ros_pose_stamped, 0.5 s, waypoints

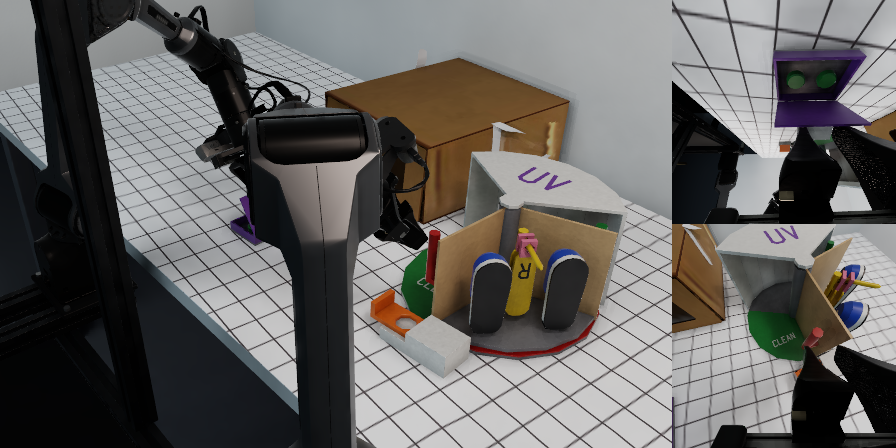R 314 -45 149, 65 -22 -73, -30 -95 2, 31. L 294 259 78, 5 -57 -82, 100 9 0, 34. Camera -207 -587 626, 51 68 -53, 80 -60 0
right_pose: {position: {x: 0.3140, y: -0.0447, z: 0.1486}, orientation: {x: 0.919, y: -0.136, z: 0.365, w: 0.065}}
right_gripper: {position: 0.0306}
left_pose: {position: {x: 0.2935, y: 0.2588, z: 0.0776}, orientation: {x: 0.643, y: 0.705, z: -0.203, w: 0.221}}
left_gripper: {position: 0.0341}

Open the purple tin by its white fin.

right_pose: {position: {x: 0.3136, y: -0.0445, z: 0.1486}, orientation: {x: 0.918, y: -0.137, z: 0.367, w: 0.064}}
right_gripper: {position: 0.0303}
left_pose: {position: {x: 0.2917, y: 0.2573, z: 0.0778}, orientation: {x: 0.643, y: 0.703, z: -0.206, w: 0.221}}
left_gripper: {position: 0.0171}
